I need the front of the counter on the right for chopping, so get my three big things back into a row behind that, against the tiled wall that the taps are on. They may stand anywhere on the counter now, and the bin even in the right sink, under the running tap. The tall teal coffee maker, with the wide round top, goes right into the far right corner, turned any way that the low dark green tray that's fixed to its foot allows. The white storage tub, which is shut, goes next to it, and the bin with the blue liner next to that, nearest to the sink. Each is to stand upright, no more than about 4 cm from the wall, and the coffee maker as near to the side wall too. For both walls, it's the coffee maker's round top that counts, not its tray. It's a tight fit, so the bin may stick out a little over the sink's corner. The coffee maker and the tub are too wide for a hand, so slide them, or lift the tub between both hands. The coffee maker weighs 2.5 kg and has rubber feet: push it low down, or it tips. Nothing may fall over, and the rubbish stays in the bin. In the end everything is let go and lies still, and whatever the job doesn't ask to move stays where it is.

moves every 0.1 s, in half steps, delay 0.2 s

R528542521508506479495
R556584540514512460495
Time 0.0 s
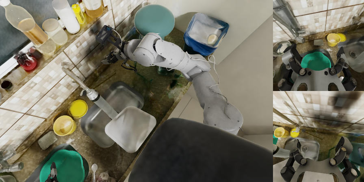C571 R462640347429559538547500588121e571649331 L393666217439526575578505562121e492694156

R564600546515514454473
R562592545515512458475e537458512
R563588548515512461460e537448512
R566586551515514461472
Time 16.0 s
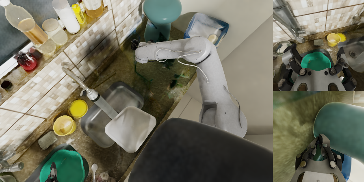C571 R525704411529562573521422558000e562617332 L393666217439526575578505562121e492694156

R515482523
R516484522
R515482523
R517482524
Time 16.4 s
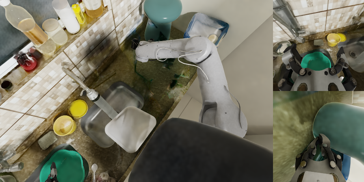C571 R525703412528562573521422558000e562617332 L393666217439526575578505562121e492694156

R517482524
R518484522
R518484522
R518484522
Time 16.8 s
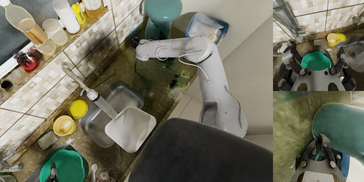C571 R526702414528562573521422558000e563617332 L393666217439526575578505562121e492694156

R518482522
R518482522
R518482522
R518482522
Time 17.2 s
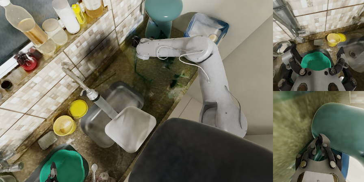C571 R527702415528562573521422558000e563617332 L393666217439526575578505562121e492694156

R518482522
R518484522
R518482522
R518482522
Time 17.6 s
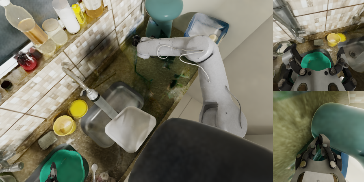C571 R527700416528562573521422558000e564616332 L393666217439526575578505562121e492694156

R518482522
R520482523
R518482522
R518482522
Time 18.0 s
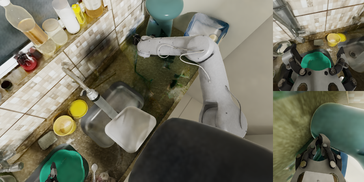C571 R528699417528562573521422558000e564616332 L393666217439526575578505562121e492694156

R518482522
R518482522
R518482522
R518482522
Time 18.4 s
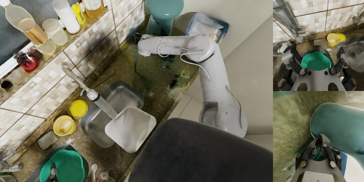C571 R529699419528562573521422558000e564616332 L393666217439526575578505562121e492694156

R518482522
R518482522
R518482522
R518482522
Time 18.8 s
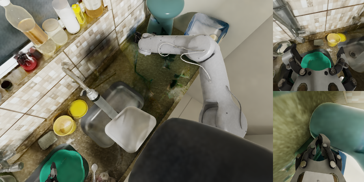C571 R529698420528562573521422558000e565616332 L393666217439526575578505562121e492694156

R512482515
R510484507
R506484501
R504486497
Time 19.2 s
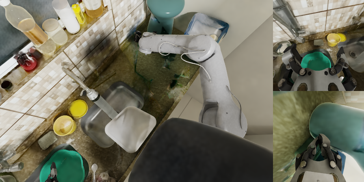C571 R530696421529562573522421558000e565616332 L393666217439526575578505562121e492694156

R503492499
R504496502
hold
hold
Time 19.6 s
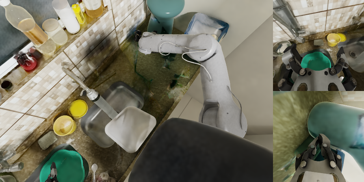C571 R530695420529560574522420556000e566614332 L393666217439526575578505562121e493694155

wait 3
R494478477500500504500 L533522492497518501500
R486456452498500508500 L564546485493534501500
R488462431498494530500 L569558475489540499500
R501476424501490552500 L567550478488544501500e508466392
R524494409496490561514 L560536483488544501490e486452383
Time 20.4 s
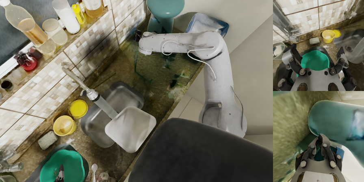C571 R528688413523562575528422556000e577612331 L404672216456527585589508544121e495692146

R528496400495490563512 L559532490487546500490
R534504407493492557526 L559518499487548500485
R517506430494496542518e629686431 L531510500491526500491
R514508420494496551511e597730381 L533508501489528499495
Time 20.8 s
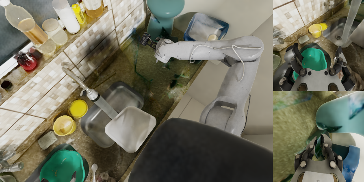C571 R535686397494565575550436559017e608625322 L416676214485533593599511512109e491681126

R534516407496494556519 L556502513489540499489e428350378
R562534397493498557517e581666292 L571510514480548499490
R572542398495500554526 L583516522481546497484
R576548404495500545518 L588518529484544496489e422376481
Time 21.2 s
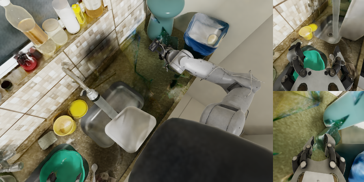C571 R538688381466559573564457564042e627658297 L426675216508538592598512486095e479661110

R573552409494500538526 L592526536488538496485e435412500
R572552411494502533517 L591532537488532496490
R570550412495502527520e514454345 L587540536491526495494
R567548408494502524512e506438364 L582542537495522497500
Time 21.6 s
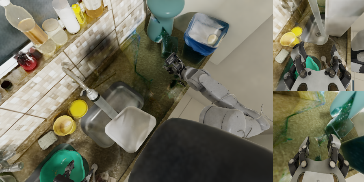C571 R550696363448547572572478566072e635666259 L443679223532545583592507460077e464640107

R561544403494500520507 L578552535495520497500e455488531
R558536399495500518500 L577556535495518497500e483560529
R554526398496502516500 L568554539499514497500
R550520397495502513500 L565546540502514496500
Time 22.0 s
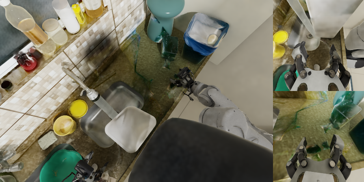C571 R560702344439537570573491568083e634656233 L458689230543548576586503449076e457638112

R540510408497502510500 L546540533499510497500
R534504421497502505500 L538536526499506497500e494538526
R527500429497502505500e484432461 L531536523501506498500e492524521
R523496433497502505500e488432471 L533538519499506497500
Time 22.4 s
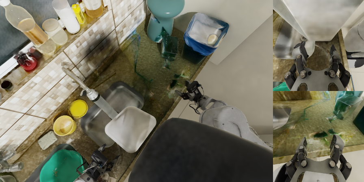C571 R567703326437533570573497568083e630643218 L468698236550547573582502443076e457653117

R514500460 L520522514
R505502485 L506506505
hold
hold
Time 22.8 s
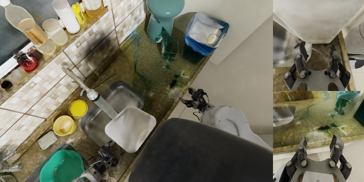C571 R570703318436532570574500567083e627634213 L473703238553547571580500440076e457657120

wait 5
L511508514
L524516528
L534514535
L533510537e491520527
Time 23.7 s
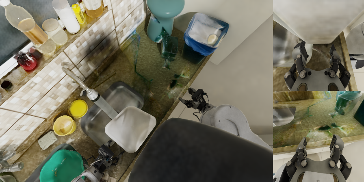C571 R570703317436532570574500567083e627634213 L474705241552547571581501441076e457659122

L533504541e486516531
L535500542
L541496548
L545494552
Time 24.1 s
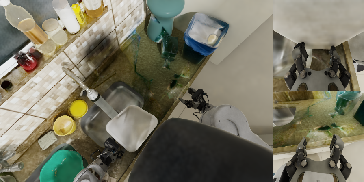C571 R570703317436532570574500567083e627634213 L480707249551548571581501441076e456665128

L548494556
L548494556
L546494555
L546494555
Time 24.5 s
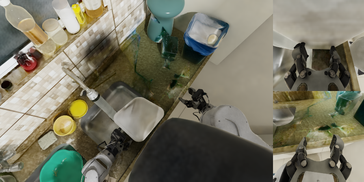C571 R570703317436532570574500567083e627634213 L488706260552548571581501441076e457672138

L546496555
L546496555
L544496554
L544496554
